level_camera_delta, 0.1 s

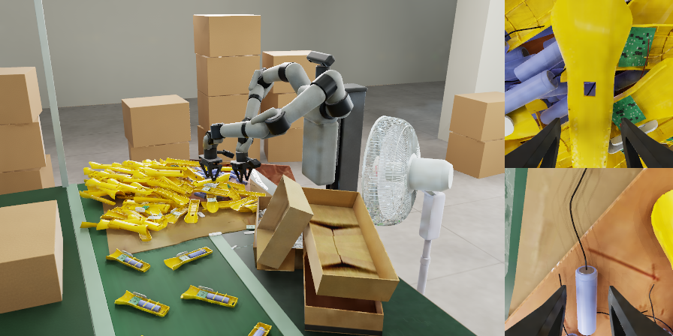R -40 787 2003, 7 99 -8, -75 0 -66, 34. L -181 723 1870, -1 100 0, 55 1 -84, 50. Camera 814, 0 34 94, 100 0 0

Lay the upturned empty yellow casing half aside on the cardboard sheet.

R501509499499499501500 L502509502500501499501
